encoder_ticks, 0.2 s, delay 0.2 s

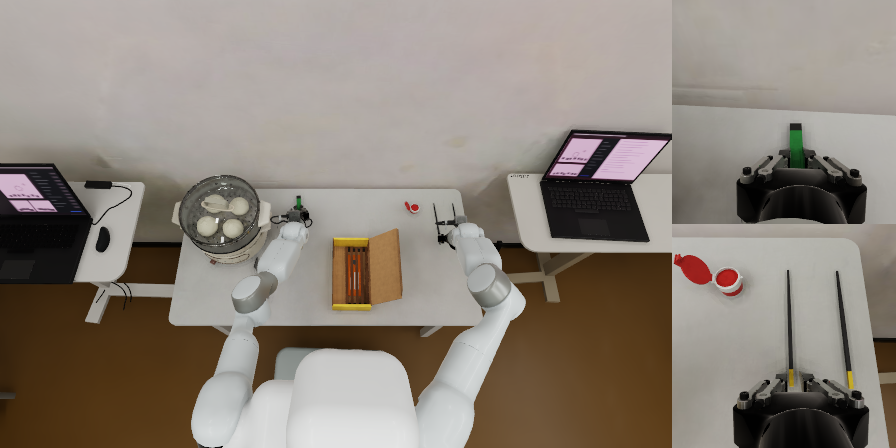R joints 25 55 -122 44 131 -25 -10, 671 -436 16, 37 2 -93, 7 -100 0, 19. L joints 4 -86 46 -15 -78 8 -18, 809 169 10, 78 8 -62, 10 -100 0, 18. Camera 58 -16 1413, 43 1 -90, 3 -100 0
2332,2674,663,2549,3542,1768,1935,19,2091,1066,2571,1873,1156,2142,1849,18

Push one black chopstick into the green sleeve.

2318,2681,665,2536,3544,1769,1931,18,2091,1066,2571,1873,1156,2142,1849,0
